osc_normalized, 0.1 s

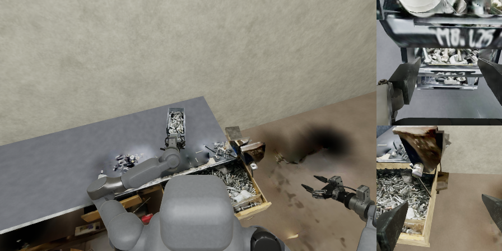R 305 -561 225, 70 43 -57, 52 -85 -2, 88. L 604 115 124, 80 1 -61, 2 -100 0, 67. Camera -95 11 1166, 62 2 -79, 2 -100 -1

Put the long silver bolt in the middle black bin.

[0.000, 0.000, 0.000, 0.000, 0.000, 0.000, -1.00, -0.093, 0.017, -0.011, 0.001, -0.001, -0.014, -0.75]
